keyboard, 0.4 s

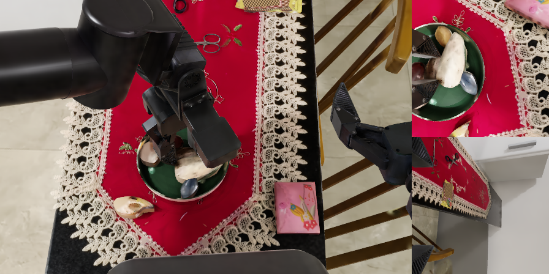R 214 676 478, -15 25 96, 99 2 15, 103. L -47 857 470, 0 100 1, -87 0 -49, 32. Camera 879, -1 87 50, 100 1 0

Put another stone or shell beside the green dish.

L> d1 r12 s1 x32
